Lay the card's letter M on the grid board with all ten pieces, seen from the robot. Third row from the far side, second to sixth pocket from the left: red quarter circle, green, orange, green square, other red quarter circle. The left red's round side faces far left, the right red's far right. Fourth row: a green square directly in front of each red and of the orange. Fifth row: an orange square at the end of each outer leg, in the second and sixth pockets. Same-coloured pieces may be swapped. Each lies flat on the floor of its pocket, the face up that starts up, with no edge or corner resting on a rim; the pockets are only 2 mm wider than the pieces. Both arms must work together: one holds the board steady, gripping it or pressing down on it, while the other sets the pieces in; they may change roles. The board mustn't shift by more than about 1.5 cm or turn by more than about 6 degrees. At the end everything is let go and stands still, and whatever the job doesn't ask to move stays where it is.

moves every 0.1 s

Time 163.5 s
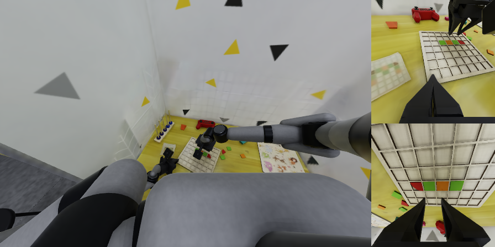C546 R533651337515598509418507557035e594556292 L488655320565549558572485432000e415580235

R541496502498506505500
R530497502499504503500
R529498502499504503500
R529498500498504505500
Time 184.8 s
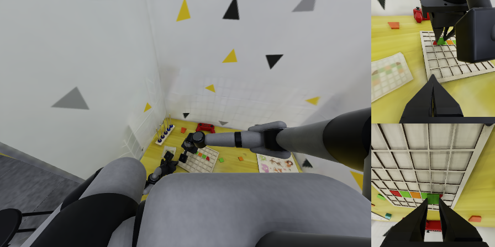C547 R513656337522597514414512550024e576564297 L489659319564549560573486433000e424581230

R498502497 L501501498
L501501498
L501501498
R502500500 L501501498
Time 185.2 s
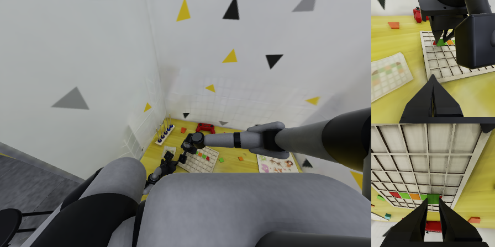C547 R512657337522597514414512550024e576565297 L489659319564549560573486433000e424581230

L501501498
L501501498
L501501498
L501501498
L501501498
R498501499 L501501498
R497504498500499500500 L501501498
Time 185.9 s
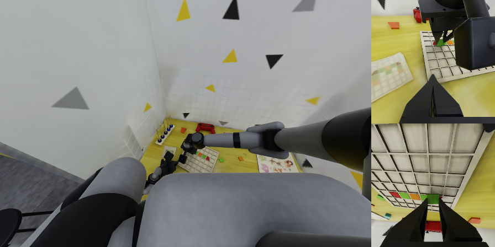C547 R512657337523596514414513550024e575565297 L489659319564549560573486433000e424581230

R497503498 L501501498
R497503498 L501501498
R497504499 L501501498
R497503498 L501501498
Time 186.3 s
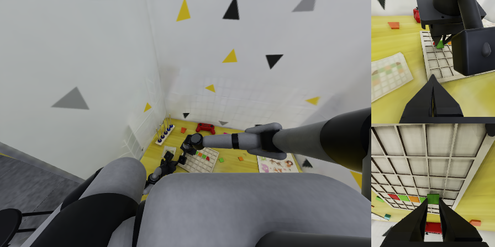C547 R512659336523596514414514549024e574566297 L489659319564549560573486433000e424581230

R497501498 L501501498
R498499500 L501501498
R498499500 L501501498
R498499500 L501501498
R498499500 L501501498
L501501498
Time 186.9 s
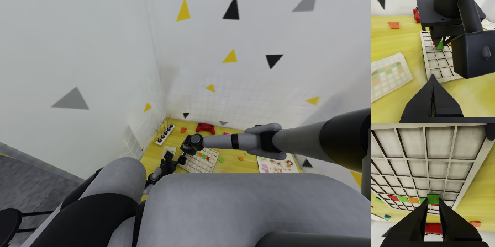C547 R512659336523596514414513549024e574566297 L489659319564549560573486433000e424581230

L501501498
L501501498
R498500500 L501501498
R496500499 L501501498
R493499499 L501501498
R494499499 L501501498
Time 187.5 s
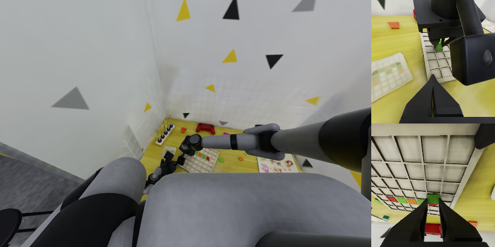C547 R509659335522597514413512549024e573567297 L489659319564549560573486433000e424581230

R496499499 L501501498
R496500499 L501501498
R496499499 L501501498
R497499498 L501501498
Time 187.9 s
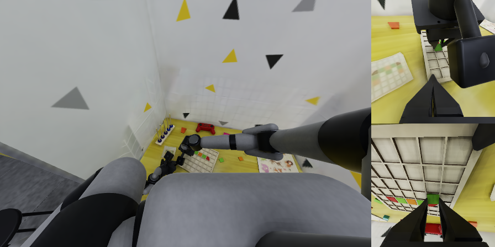C547 R509659335523596514414513549024e572567297 L489659319564549560573486433000e424581230

R497499498 L501501498
R497499498 L501501498
R497499499 L501501498
R497499499 L501501498
R497499498 L501501498
R497499498 L501501498
R497499499500500500514 L501501498
R497499499500500500508 L501501498
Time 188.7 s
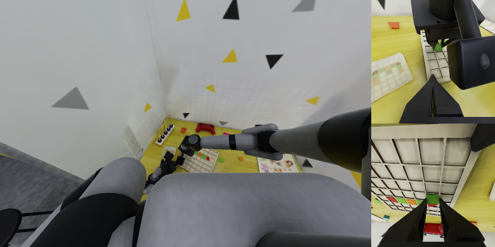C547 R508659335522596514414513549030e572567297 L489659319564549560573486433000e424581230

R498499499 L501501498
R504500501 L501501498
R504499502 L501501498
R503499501 L501501498
R502495501 L501501498
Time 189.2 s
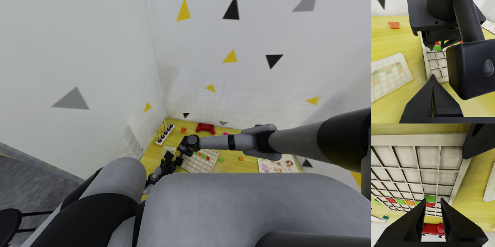C547 R507659334522597514414512549032e572567297 L489659319564549560573486433000e424581230

R502491501 L501501498
R510490499500503501504 L501501498
R515487498500505502500 L501501498
R528490497500510503500 L501501498
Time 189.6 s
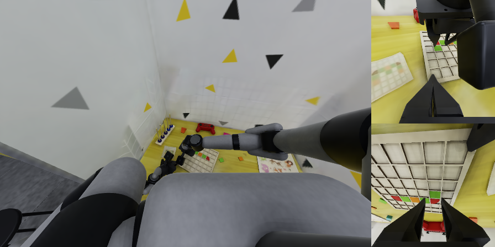C547 R511656334521597514416510553034e576566296 L489659319564549560573486433000e424581230

R537492495500514505500 L501501498
R529496497500511504500 L501501498
R529497497500511503500 L501501498
R529495495500514506500 L501501498
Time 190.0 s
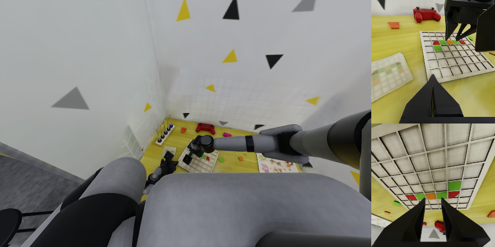C547 R522654332517598512425505566035e587563293 L489659319564549560573486433000e424581230

R523496496500511505500 L501501498
R531501495499512503500 L501501498
R531499491498514506500 L501501498
R524497494499510505500 L501501498
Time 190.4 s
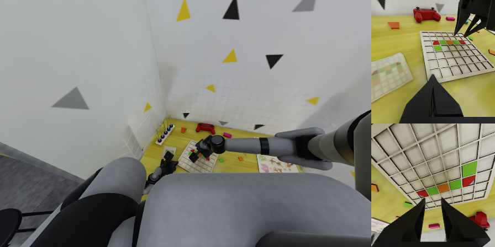C547 R534654330512599509437501577035e596561287 L489659319564549560573486433000e424581230

R530500495498511503500 L501501498
R530500492498514505500 L501501498
R523498495499511504500 L501501498
R529501493498512503500 L501501498
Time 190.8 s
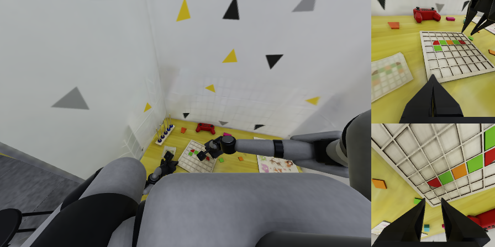C547 R544654329509599506450499586035e603558282 L489659319564549560573486433000e424581230

R529500492498514505500 L501501498
R524500494499511504500 L501501498
R525503493498510502500 L501501498
R519502493497510504500 L501501498
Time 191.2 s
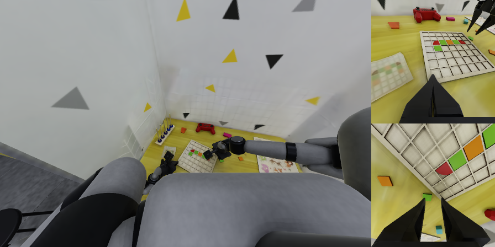C547 R554655327504600503464499593035e609557277 L489659319564549560573486433000e424581230

R518500496498509504500 L501501498
R517500497499507502500 L501501498
R510503495499505502500 L501501498
R505504496499504502500 L501501498
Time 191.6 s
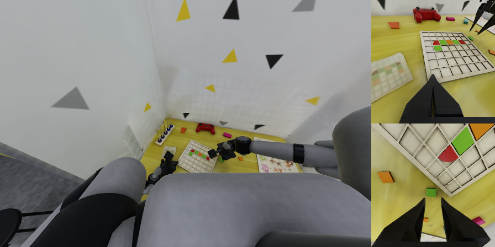C547 R560656326502600502472499596035e611556274 L489659319564549560573486433000e424581230

R505504497499504502500 L501501498
R504503499499503502500 L501501498
R503504499 L501501498
R500505500 L501501498
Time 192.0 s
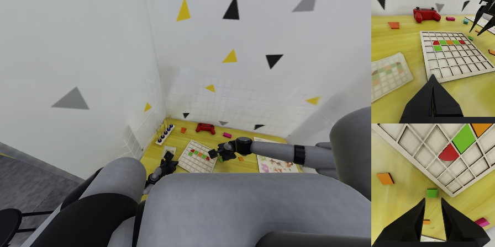C547 R560657325500600501475499597035e612556273 L489659319564549560573486433000e424581230

R501506499 L501501498
R499505500 L501501498
R497503501 L501501498
R497501502 L501501498
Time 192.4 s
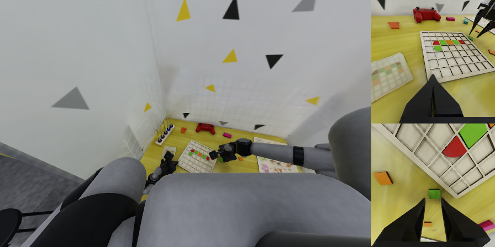C547 R562659324501600500475500597035e611557273 L489659319564549560573486433000e424581230

R497500502 L501501498
R497499502 L501501498
R497499502 L501501498
R497499502 L501501498
R497499502 L501501498
R499499501 L501501498
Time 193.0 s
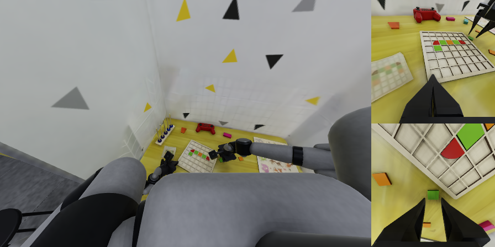C547 R561659325500600501475499597035e611558273 L489659319564549560573486433000e424581230

L501501498
L501501498
L501501498
R500502500500501500500 L501501498
R500504499500502500500 L501501498
R500506498 L501501498
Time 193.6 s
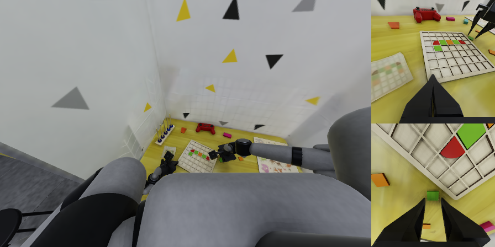C547 R561661325500600501476499597035e611558273 L489659319564549560573486433000e424581230

R499506498 L501501498
R500504500 L501501498
L501501498
R499499501500500500483 L501501498
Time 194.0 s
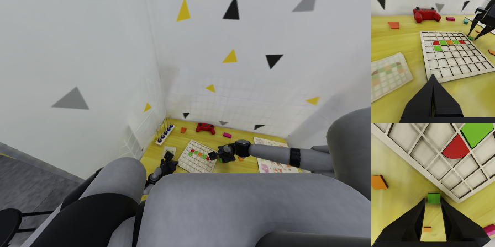C547 R561662325500600500477500597031e610559273 L489659319564549560573486433000e424581230

R500499501500500500483 L501501498
R500499501500500500491 L501501498
R500499500500500500495 L501501498
R499499500500500500495 L501501498
R499499500500500500495 L501501498
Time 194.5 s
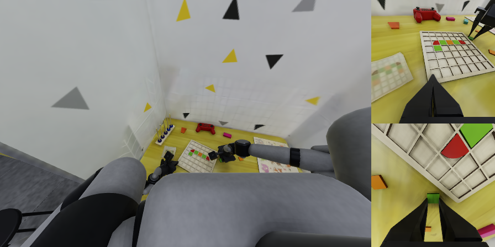C547 R561662325500600501477499597023e610559273 L489659319564549560573486433000e424581230

R500495500500500500505 L501501498
R500491500 L501501498
R497485501501496498500 L501501498
R494480502501492497500 L501501498
